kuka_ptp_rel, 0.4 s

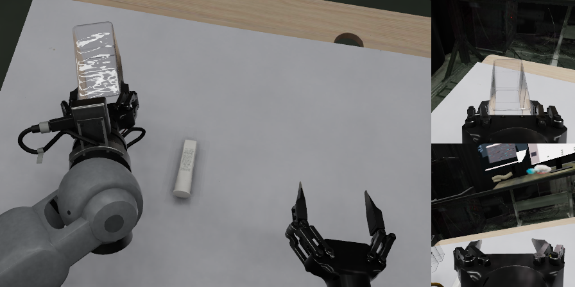R joints -79 48 -2 130 42 -4 37, 439 -114 186, 94 21 -26, 14 -96 -25, 86. L joints 43 -58 12 -105 -69 19 -70, 575 237 90, 77 28 -57, 34 -94 0, 61. Camera 111 -27 1032, 39 8 -92, 19 -98 0

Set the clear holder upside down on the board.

R: PTP_REL {A1 1.53, A2 -0.74, A3 -2.95, A4 0.83, A5 -10.20, A6 -7.92, A7 3.22}
R: GRIP(87.8)
L: PTP_REL {A1 0.68, A2 -0.71, A3 -0.86, A4 0.01, A5 0.82, A6 0.63, A7 0.21}
L: GRIP(48.9)
